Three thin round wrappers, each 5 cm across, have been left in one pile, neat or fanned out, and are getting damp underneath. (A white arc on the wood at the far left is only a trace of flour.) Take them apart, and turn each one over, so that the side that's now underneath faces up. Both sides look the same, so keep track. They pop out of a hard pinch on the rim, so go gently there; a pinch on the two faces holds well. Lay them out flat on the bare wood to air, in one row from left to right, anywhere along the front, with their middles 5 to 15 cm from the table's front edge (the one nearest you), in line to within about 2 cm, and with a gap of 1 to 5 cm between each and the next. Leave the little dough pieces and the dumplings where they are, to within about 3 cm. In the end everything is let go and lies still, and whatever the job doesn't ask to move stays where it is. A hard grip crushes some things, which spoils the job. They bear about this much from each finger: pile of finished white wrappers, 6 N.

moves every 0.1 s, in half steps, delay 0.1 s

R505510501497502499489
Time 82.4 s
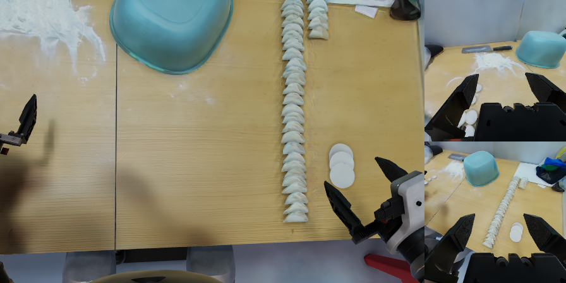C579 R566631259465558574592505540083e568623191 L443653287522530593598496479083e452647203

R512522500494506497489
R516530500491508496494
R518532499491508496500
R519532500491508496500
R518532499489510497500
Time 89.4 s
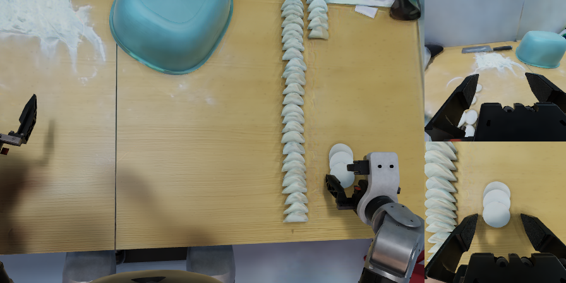C579 R588676259498586551600501502073e567630199 L443653287522530593598496479083e452647203

R496510498
R496510498
R496510498
R495510499
R495510499
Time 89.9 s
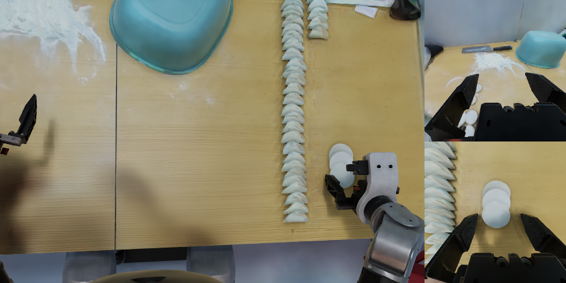C579 R588677259498586551600501502073e567631199 L443653287522530593598496479082e452647203

R495510499
R496510498
R495510499
R495510499
R495512499
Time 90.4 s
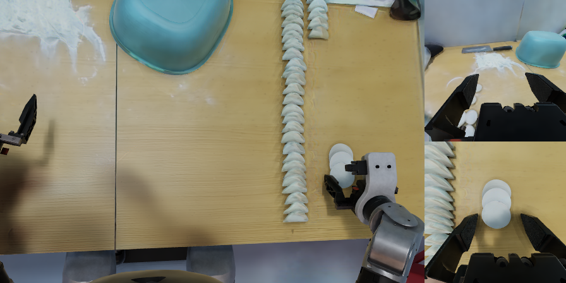C579 R588678259499586551600500502073e566631199 L443653287522530593598496479082e452647203

R496512498
R500500500500500500500
R500500500
hold
hold
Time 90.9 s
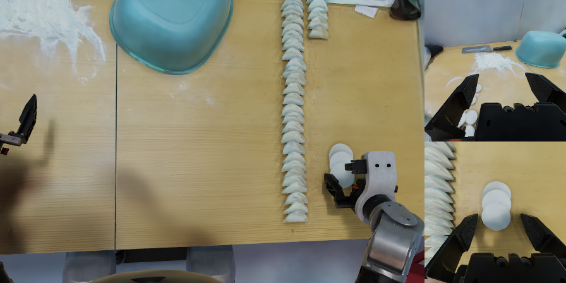C579 R588678260499586551600500502073e566631199 L443653287522530593598496479082e452647203

hold
hold
R499504498497500502500
R499504498
R497504499
R497504499
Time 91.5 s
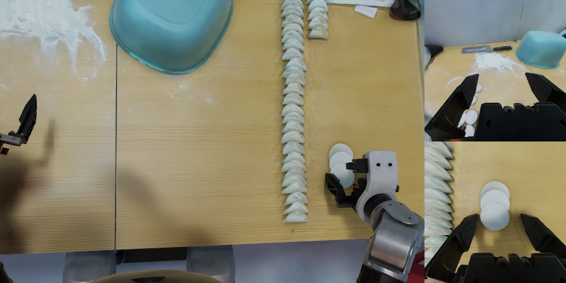C579 R588678260499586551600500502073e567631200 L443653287522530593598496479082e452647203

R497504499
R497504499
R496504498
R496502498
R497502499
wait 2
R498502497
hold
R498500497
R497498495
R494498494
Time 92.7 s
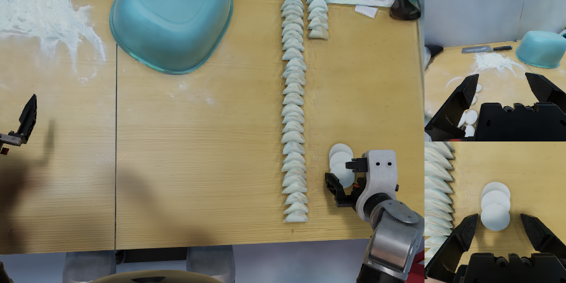C579 R588678260498586550600500502073e567631200 L443653287522530593598496479082e452647203

R494496494
R497498495
hold
hold
hold
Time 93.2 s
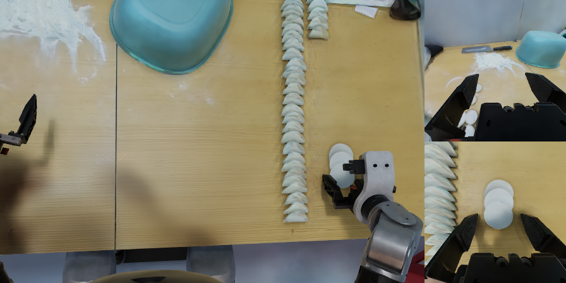C579 R587678259498587550600501503073e566631199 L443653287522530593598496479082e452647203

hold
hold
hold
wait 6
R499498503500500500476
R501498502500500500476
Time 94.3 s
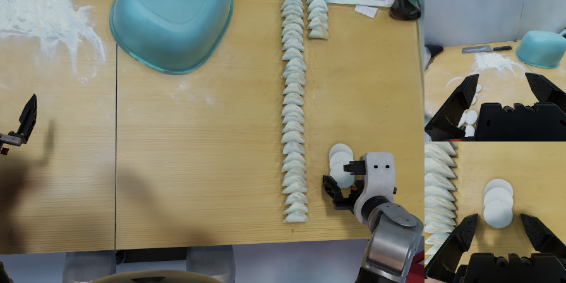C579 R587678259498587550600501502063e566631199 L443653287521530593598496479082e452647203

R500498500500500500486
hold
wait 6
R500494500
R500486500
R496470500
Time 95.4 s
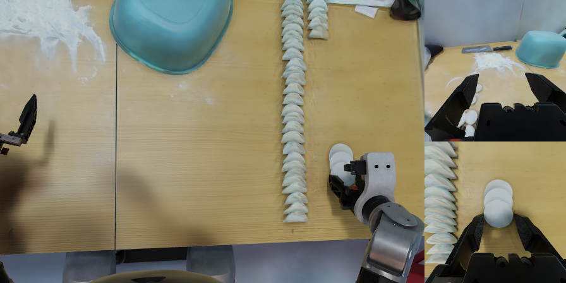C579 R587676259499586550600500502050e567630199 L443653287521530593598496479082e452647203

R491458501
R481448500
R471444498
R477462497
R489482497
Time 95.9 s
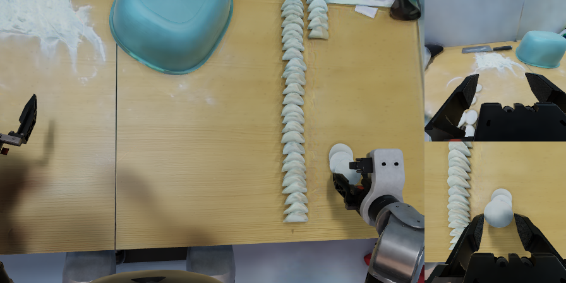C579 R584666259499586551600500502050e568628198 L443653287521530593598496479082e452647203

hold
hold
hold
R490496506504496502500 L508496502497504495483
R481490511509492504500 L514494504497506490483
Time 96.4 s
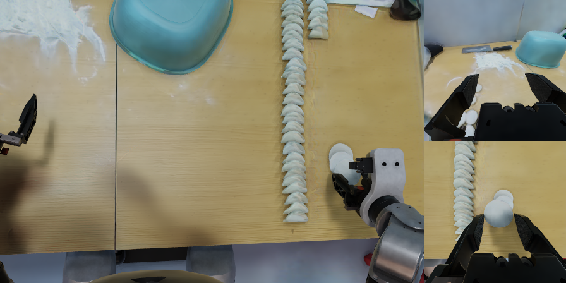C579 R583666259498586551600501503050e568628198 L443654287522530593598496479076e452647203

R472486516512488505500 L519490505495510487490
R471484517515486505500 L522484506495510484500
R471484517515486505500 L523484503495510484500
R479490512509492504500 L515490503496508489500
R479490512509492504500 L515490503496508489500
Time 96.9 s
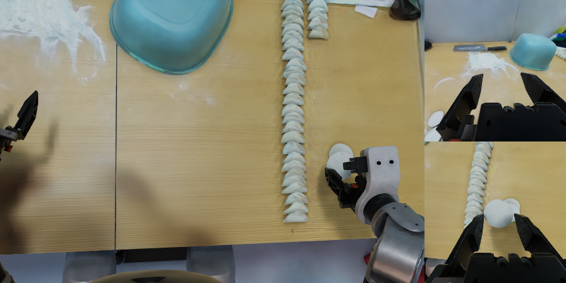C579 R578663262491581558599503511050e567629198 L447652288530532590595485474066e450647206

R477488511510490506500 L516488504497508488500
R470486516513488506500 L521486504495510484500
R469484518515486505500 L524484505495510484500
R469484518515488505500 L524484505495512484500
R479490512510490506500 L517490501496508489500
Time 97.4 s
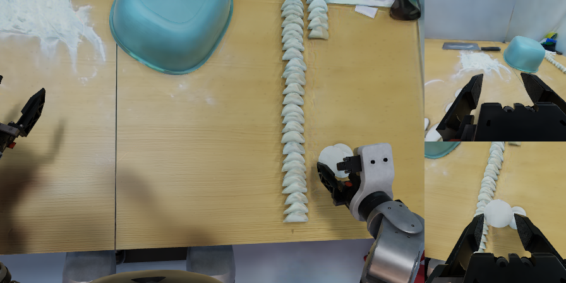C579 R572660265484576563598505519050e566630197 L451650289538532587592475469066e449646209

R478490513510490506500 L515490503496508489500
R476488514512490505500 L518490503495508487500
R471486517513488506500 L522484506495510484500
R466482518516486507500 L523486503495510484500
R466482520516486507500 L523488503495512484500
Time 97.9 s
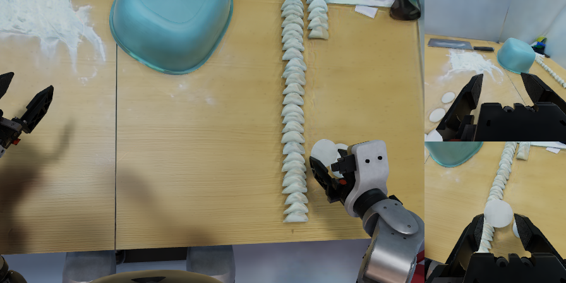C579 R568657268477570567596506527050e565631197 L455648290546531583587466465066e448646213

R475490513510490506500 L515492503496508489500
R476490514509490504500 L514492504496508489500
R470490516510488506500 L518490503495508487500
R465486519513486506500 L521486504495510484500
R462484518514484508500 L523486503494512482500
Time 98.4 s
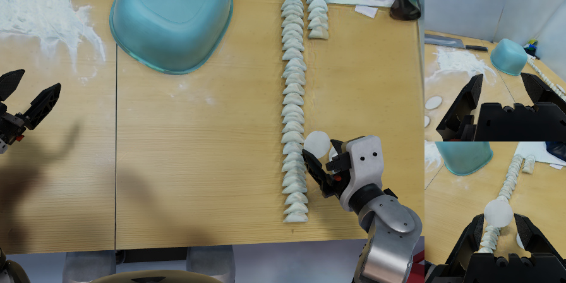C579 R563654271470564571594506534050e564632198 L458646290553529580582458461066e448646216

R464484517516484507500 L521488504494512482500
R472490512510488506500 L515490503496508489500
R472490512510490506500 L515490503496508489500
R469488514510488506500 L518488503495510487500
R464484517514486508500 L522484506495512484500
